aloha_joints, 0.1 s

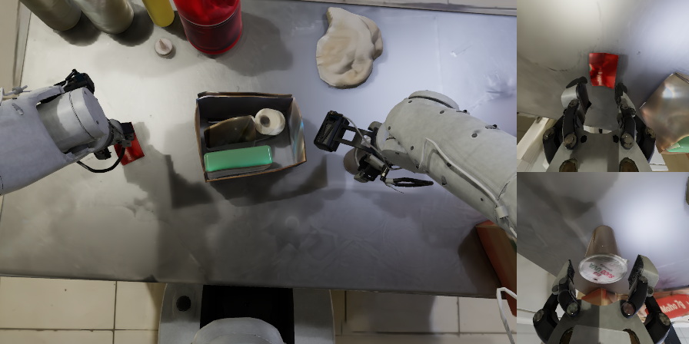R joints -134 82 97 -98 25 -22 24, 406 -240 98, 0 0 -100, 91 -42 0, 101. L joints 148 61 -114 -92 -84 31 -18, 431 285 65, 8 4 -100, 43 -90 0, 45. Camera 299 2 861, 9 -2 -100, 2 -100 2
[2.586, 1.060, -1.989, -1.607, -1.467, 0.546, -0.311, 0.38, -2.334, 1.435, 1.691, -1.716, 0.437, -0.386, 0.420, 0.84]

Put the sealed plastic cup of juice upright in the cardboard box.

[2.586, 1.060, -1.989, -1.607, -1.467, 0.546, -0.311, 0.38, -2.342, 1.435, 1.690, -1.714, 0.435, -0.379, 0.415, 0.83]
